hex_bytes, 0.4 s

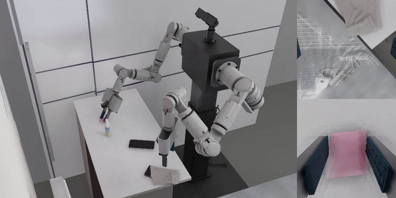R -284 1251 1609, -42 86 -28, -57 0 82, 38. L 93 1069 1089, 3 100 5, 38 -5 92, 94. Camera 1275, 0 56 83, 100 0 0

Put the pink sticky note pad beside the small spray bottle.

7DC7F884B800800800A88800800800800800800000
